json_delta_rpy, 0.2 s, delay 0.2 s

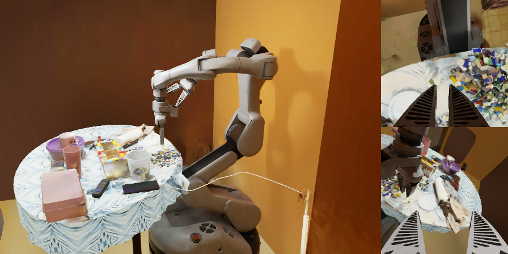R 378 -269 228, 79 0 -62, 33 -85 42, 119. L 483 -91 46, 0 0 -100, 22 97 0, 28. Camera 951 1692 802, -32 -88 -34, -94 34 0

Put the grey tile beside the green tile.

{"left": {"position": {"x": 21.2, "y": 26.2, "z": -1.9}, "rotation": {"roll": -0.8, "pitch": -0.1, "yaw": 12.2}}}
